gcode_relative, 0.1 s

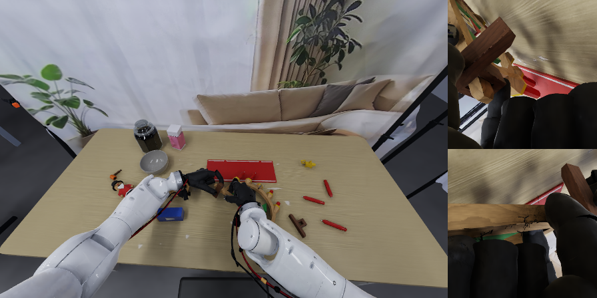R 424 -24 74, 39 83 -40, -84 50 21, 15, tips 14 -137 198, 21 -150 188, -4 -128 129, 4 -129 100, 23 -132 101. L 450 17 74, -56 -81 -18, 82 -52 -24, 35, tips -19 135 198, -6 175 189, -21 138 96, -6 135 87, 10 128 81. Camera 90 -17 708, 67 1 -74, 1 -100 -1

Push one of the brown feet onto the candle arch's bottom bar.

T1 G91 G1 X-0.4 Y1.0 Z0.0 A0.0 B0.0 C0.0 S0.0
T2 G91 G1 X-1.1 Y-2.0 Z-0.4 A0.0 B0.0 C0.0 S0.0
